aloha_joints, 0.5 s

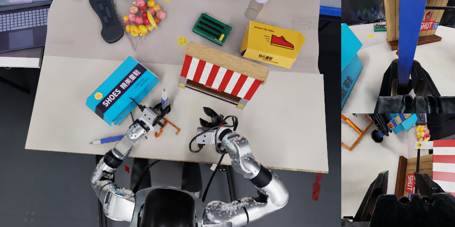R joints -53 -72 32 -36 18 34 40, 321 -69 146, 58 59 -56, 68 2 73, 46. L joints -17 38 -19 -19 -39 21 -5, 353 70 61, 82 -55 -16, -55 -84 2, 18. Camera 154 24 919, 19 3 -98, 17 -99 1
[-0.305, 0.663, -0.332, -0.328, -0.678, 0.364, -0.082, 0.21, -0.927, -1.255, 0.556, -0.627, 0.307, 0.596, 0.700, 0.55]

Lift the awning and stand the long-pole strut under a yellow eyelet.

[-0.291, 0.648, -0.355, -0.267, -0.635, 0.288, -0.105, 0.03, -0.880, -0.714, -0.070, -0.595, 1.084, 1.626, 0.119, 0.54]
